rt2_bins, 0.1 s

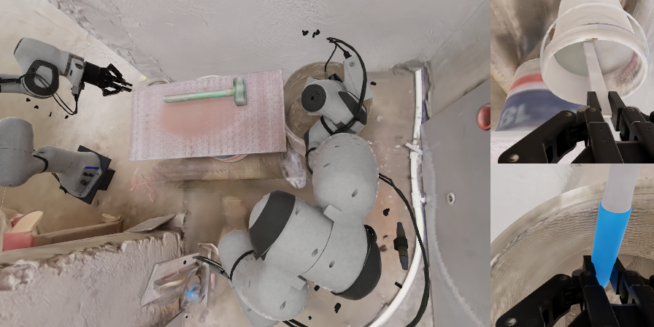R 667 -526 251, 52 -21 -83, -68 -68 -26, 22. L 400 291 296, 17 -53 -83, 95 32 -1, 17. Camera 225 -518 1149, 7 25 -97, 39 -90 -20

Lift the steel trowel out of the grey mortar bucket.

0 128 128 128 128 128 128 255 129 126 124 128 128 128 255
